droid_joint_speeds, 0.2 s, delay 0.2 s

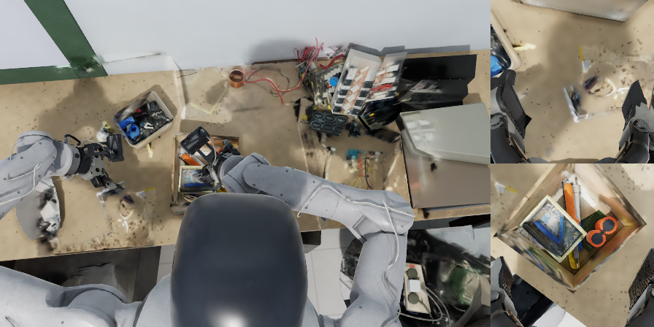R joints -15 -71 10 -104 -27 34 64, 413 91 228, 39 44 -81, 74 -67 0, 120. L joints -37 -16 60 -91 41 -49 4, 384 350 182, 15 -55 -82, -97 -25 0, 98. Camera 68 -15 1306, 31 1 -95, 7 -100 1

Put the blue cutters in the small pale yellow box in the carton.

done
